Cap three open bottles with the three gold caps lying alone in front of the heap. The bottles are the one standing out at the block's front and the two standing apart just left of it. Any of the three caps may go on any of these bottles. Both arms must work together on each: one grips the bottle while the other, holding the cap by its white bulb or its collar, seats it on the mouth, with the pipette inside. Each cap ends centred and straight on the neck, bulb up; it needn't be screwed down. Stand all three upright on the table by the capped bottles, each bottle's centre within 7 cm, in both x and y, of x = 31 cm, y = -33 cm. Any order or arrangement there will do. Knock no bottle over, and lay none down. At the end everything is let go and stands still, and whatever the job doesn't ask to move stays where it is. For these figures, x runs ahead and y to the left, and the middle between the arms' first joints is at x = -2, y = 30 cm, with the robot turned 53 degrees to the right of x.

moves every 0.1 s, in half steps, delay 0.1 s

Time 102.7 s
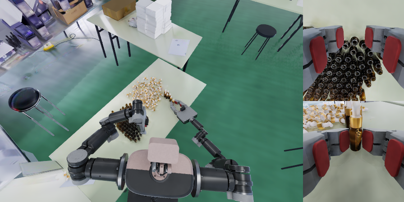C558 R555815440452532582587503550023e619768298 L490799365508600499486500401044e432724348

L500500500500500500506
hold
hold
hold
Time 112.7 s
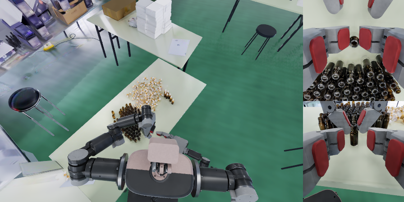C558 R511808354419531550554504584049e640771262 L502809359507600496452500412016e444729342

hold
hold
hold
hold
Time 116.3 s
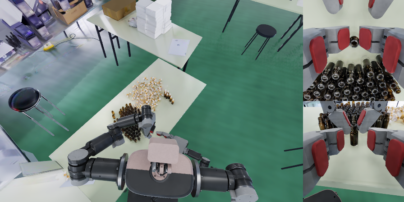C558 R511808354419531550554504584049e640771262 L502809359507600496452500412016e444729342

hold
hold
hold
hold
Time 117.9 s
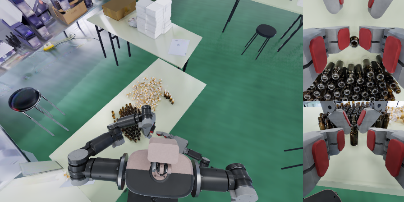C558 R511808354419531550554504584048e640771262 L502809359507600496452500412016e444729342

hold
hold
hold
hold
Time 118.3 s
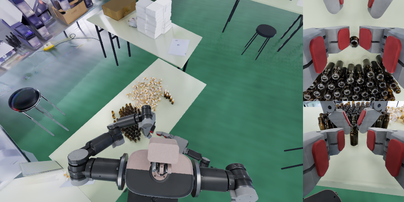C558 R511808354419531550554504584049e640771262 L502809359507600496452500412016e444729342

hold
hold
hold
hold
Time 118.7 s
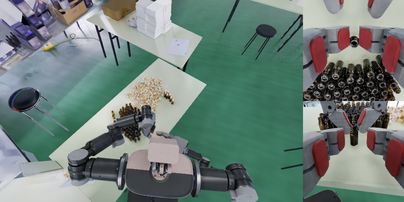C558 R511808354419531550554504584049e640771262 L502809359507600496452500412016e444729342

hold
hold
hold
hold
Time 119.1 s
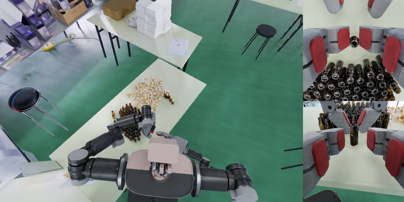C558 R511808354419531550554504584050e640771262 L502809359507600496452500412016e444729342

hold
hold
hold
hold
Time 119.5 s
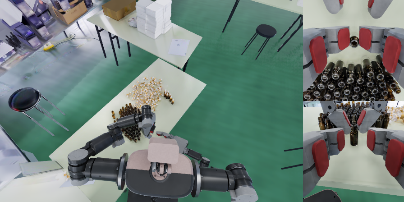C558 R511808354419531550554504584050e640771262 L502809359507600496452500412016e444729342

hold
hold
hold
hold
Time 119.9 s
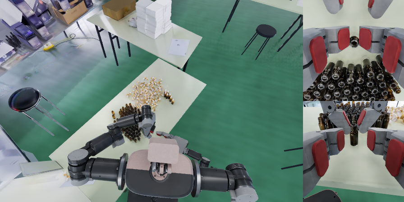C558 R511808354419531550554504584050e640771262 L502809359507600496452500412016e444729342

hold
hold
L500502502500500500532
L500502502500500500532
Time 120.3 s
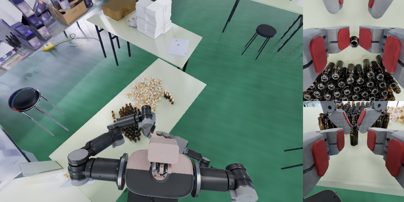C558 R511808354419531550554504584050e640771262 L502809359507600496453500412039e444729342

L498500500500500500509
hold
L500484500
L500468500500500500506
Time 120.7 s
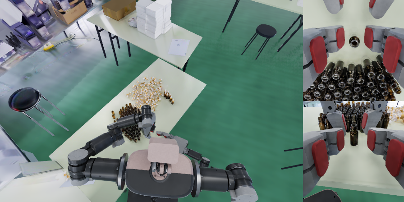C558 R511808354419531550554504584050e640771262 L501808359507600496452500412049e443729342

L501460514501494494500
L503456530501488488500
R487510507 L501474562500478478500
R473520512 L504490592499466468505
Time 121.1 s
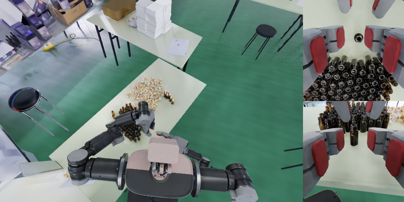C558 R510809355420531550554503584049e638772262 L503800366517598498461505408049e438729344

R471524515500502498500 L502494610501458462500
R471520517 L502496618500456458500
R483510508 L500496618500456458500
R496502502 L500496618500454458505
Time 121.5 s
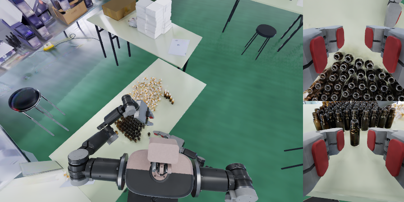C558 R505812357420532551555503584049e632774264 L504799391546589508495512401049e423738344

L502498614500456458500
L500498612500458460500e460546473
L501510584499470470505e476534478
L503524558498480480500
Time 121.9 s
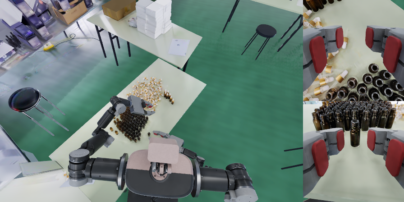C558 R505812357420532551555503584049e632774264 L505799414564572526528509404049e415748339

L504534528499490490500
L505536508
L502520502500498500506
L500504500
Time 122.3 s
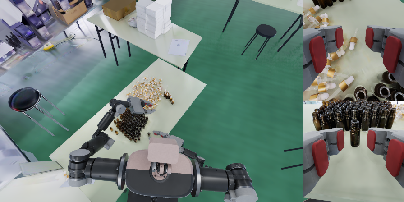C558 R505812357420532551555503584048e632774264 L506805418566570528532508406048e415751336

hold
hold
L500500500500500500506
hold
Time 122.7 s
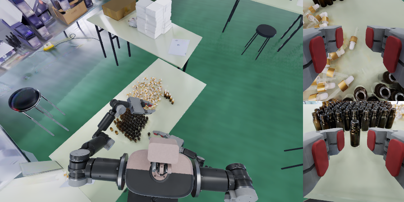C558 R505812357420532551555503584048e632774264 L506805418566570528532508406047e415751336

hold
L500500500500500500505
hold
hold
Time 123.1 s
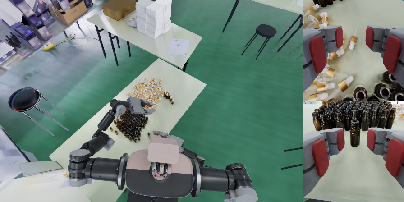C558 R505812357420532551555503584048e632774264 L506805418566570528532508406045e415751336

hold
L500500500500500500506
hold
hold
